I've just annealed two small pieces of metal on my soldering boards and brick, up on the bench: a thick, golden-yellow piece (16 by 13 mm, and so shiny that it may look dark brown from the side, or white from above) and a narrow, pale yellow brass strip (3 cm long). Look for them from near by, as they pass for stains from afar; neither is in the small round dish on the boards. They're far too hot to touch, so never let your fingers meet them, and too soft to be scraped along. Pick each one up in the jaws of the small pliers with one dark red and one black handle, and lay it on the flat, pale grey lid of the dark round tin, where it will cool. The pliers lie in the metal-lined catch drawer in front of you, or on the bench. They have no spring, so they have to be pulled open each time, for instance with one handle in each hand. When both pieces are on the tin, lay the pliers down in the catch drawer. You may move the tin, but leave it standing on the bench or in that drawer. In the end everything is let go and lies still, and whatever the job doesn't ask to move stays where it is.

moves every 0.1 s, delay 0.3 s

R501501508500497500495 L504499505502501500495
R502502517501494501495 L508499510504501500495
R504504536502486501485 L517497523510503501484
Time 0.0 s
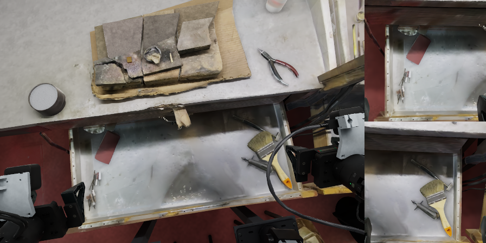C580 R574612260494588548598497518098 L442612235493587549599501514098

R504502551504479502487 L526495532514504501486
R503502559506474503479 L533493536517504501478
R501503559507471503485 L535492536519503501484
R500504556508471504478 L535493537519503501477
R499505554509471504484 L535495538519502500484
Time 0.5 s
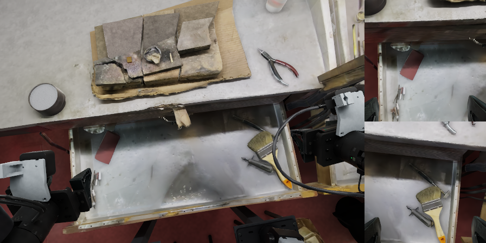C580 R577616272489589545596498527077 L448612245495581559600500507076

R499507548509474504487 L534497539519503500480
R498509543509476503494 L534499539519503501486
R498512535508480503500 L534500539518503501494
R498514531507483503500 L534503540517503502500
R498509523507487503500 L525508531512502501500
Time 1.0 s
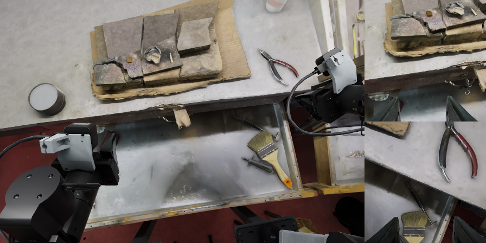C580 R581624294472587541584501554047 L465610265502558581600500497040

R498504517507491502500 L516510521507500501500
R498496510506494502500 L506505510503499501500
R498494506505496502500 L503500504
R498495505503497502500 L501499502
R499495505503497502500 L502499501
